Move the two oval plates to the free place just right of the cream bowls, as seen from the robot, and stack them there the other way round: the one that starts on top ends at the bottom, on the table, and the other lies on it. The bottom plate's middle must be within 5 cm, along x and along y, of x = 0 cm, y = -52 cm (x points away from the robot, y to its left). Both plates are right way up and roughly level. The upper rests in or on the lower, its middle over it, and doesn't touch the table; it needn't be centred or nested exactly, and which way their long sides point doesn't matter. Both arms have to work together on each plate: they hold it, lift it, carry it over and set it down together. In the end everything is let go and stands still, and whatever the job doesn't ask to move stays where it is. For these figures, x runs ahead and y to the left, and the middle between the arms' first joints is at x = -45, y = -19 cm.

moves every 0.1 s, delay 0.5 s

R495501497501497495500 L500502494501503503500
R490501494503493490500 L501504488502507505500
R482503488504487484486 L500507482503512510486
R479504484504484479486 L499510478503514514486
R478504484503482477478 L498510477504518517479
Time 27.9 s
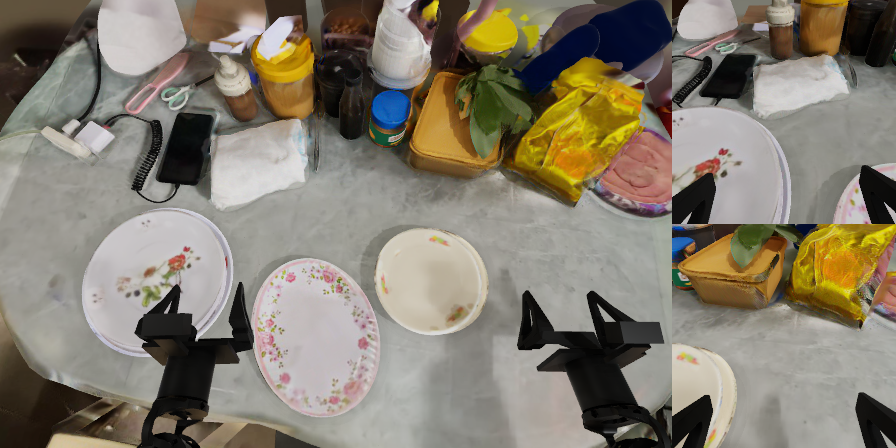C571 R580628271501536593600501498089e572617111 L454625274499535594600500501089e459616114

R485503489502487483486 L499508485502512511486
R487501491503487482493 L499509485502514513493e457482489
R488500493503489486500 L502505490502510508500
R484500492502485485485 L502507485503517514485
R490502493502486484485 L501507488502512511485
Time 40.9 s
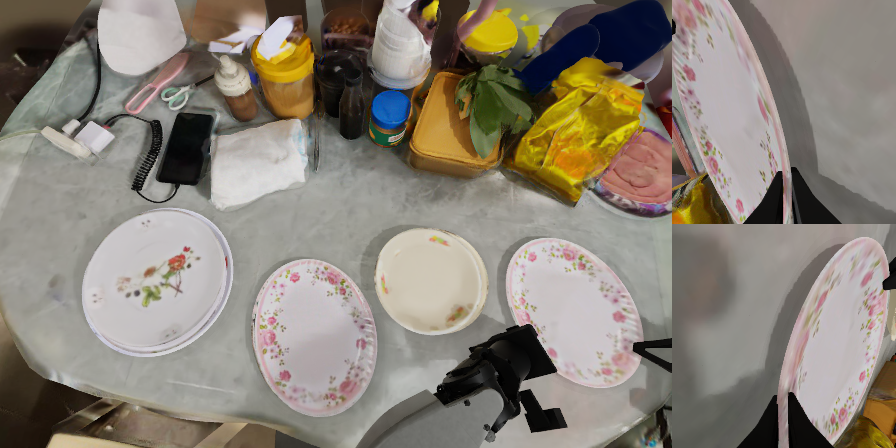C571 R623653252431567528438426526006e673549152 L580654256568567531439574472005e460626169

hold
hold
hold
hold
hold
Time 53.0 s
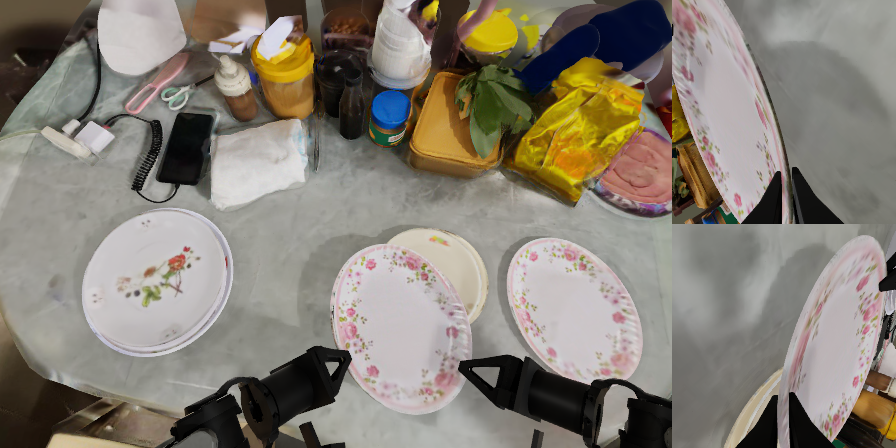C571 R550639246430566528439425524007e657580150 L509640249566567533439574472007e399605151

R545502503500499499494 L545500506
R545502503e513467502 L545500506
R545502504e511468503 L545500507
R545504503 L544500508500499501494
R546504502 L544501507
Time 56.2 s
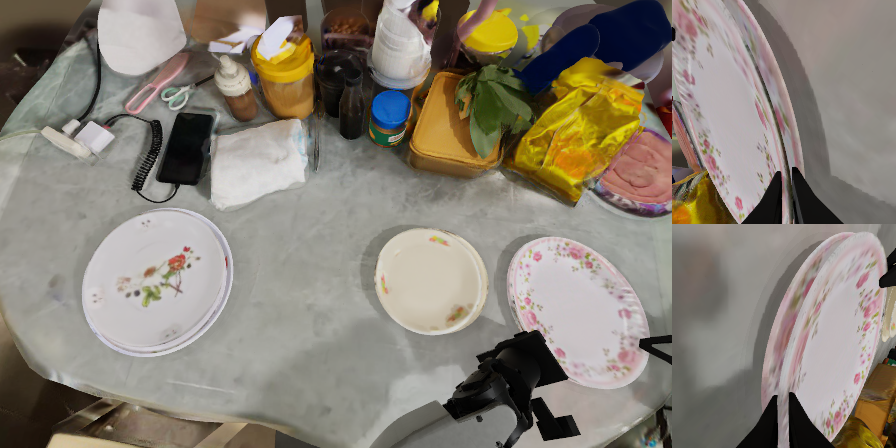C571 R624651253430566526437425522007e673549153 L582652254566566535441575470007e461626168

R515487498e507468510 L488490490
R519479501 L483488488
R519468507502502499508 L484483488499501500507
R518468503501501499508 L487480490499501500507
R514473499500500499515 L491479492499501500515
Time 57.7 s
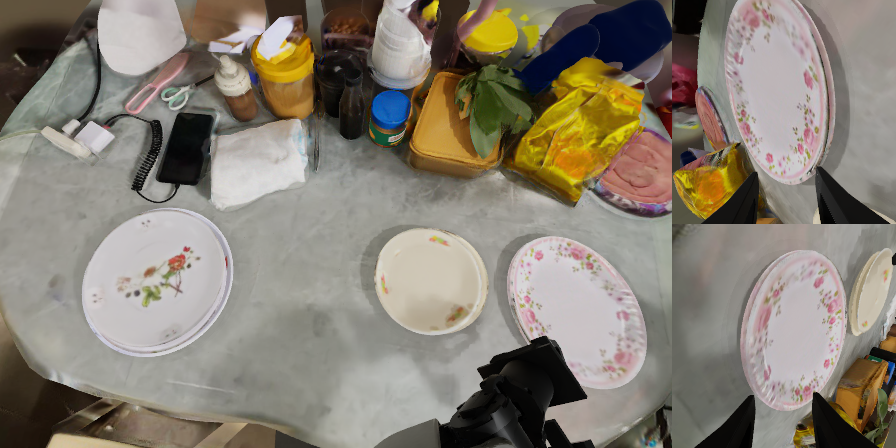C571 R631634248429567524436426521036e676515164 L575633251566566536441575470035e455626168

R502499503 L498503497
R502499502 L499502498
hold
hold
hold
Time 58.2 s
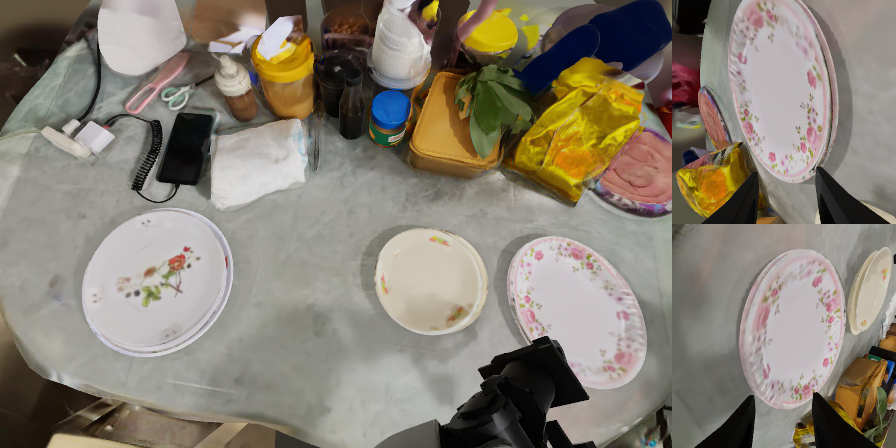C571 R631633248429567524437425521036e676514165 L574632251566566536441575470035e455626168

hold
hold
hold
hold
hold
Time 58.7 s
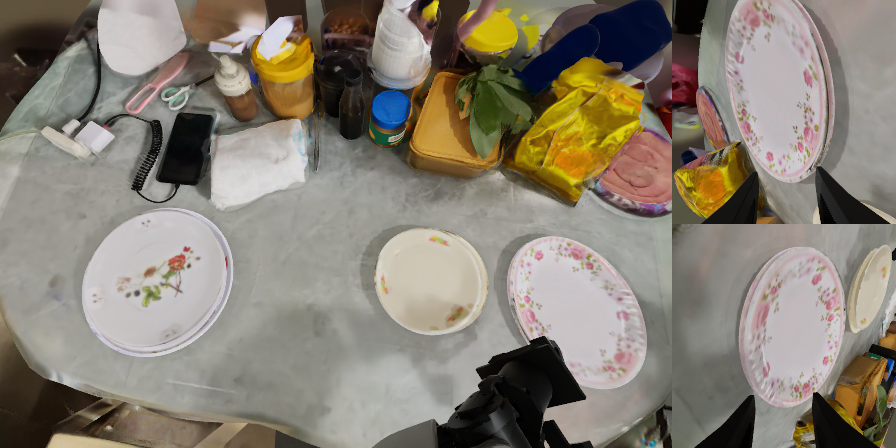C571 R631633249429566525437425521036e676514165 L574633251566566536441575470035e454626168

hold
hold
hold
hold
hold
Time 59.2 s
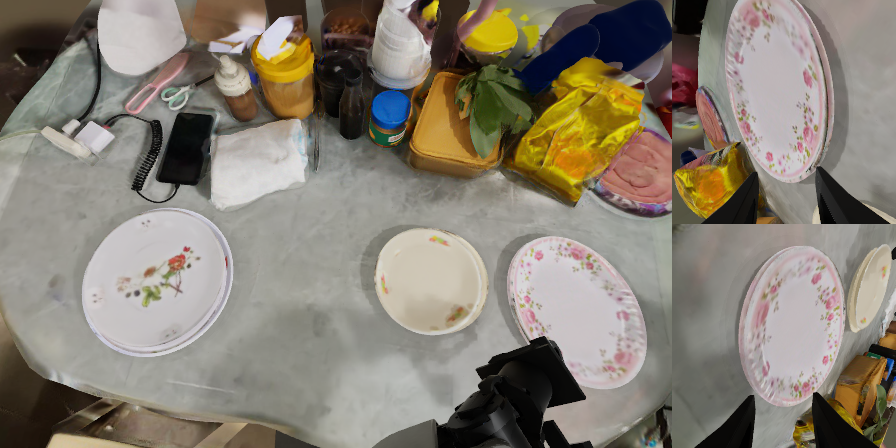C571 R631633249429566525437425521036e676514165 L574633251566566536441575470035e454626168

hold
hold
hold
hold
hold
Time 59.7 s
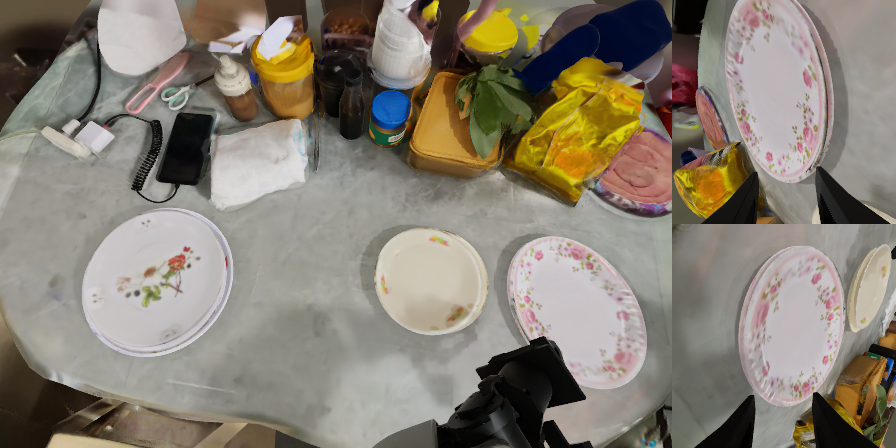C571 R631633249429566525437425521036e676514165 L574633251566566536441575470035e454626168

done
